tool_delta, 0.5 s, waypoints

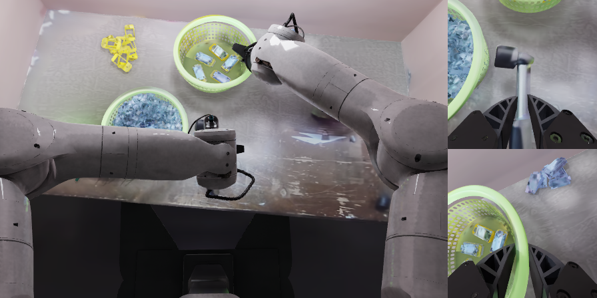R 112 772 466, -6 88 47, 90 26 -36, 15. L 4 793 229, -2 94 34, 100 0 7, 21. Camera 869, 4 96 27, 100 -4 0

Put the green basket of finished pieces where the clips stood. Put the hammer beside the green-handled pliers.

R495511492500500500485 L506496484500500501479
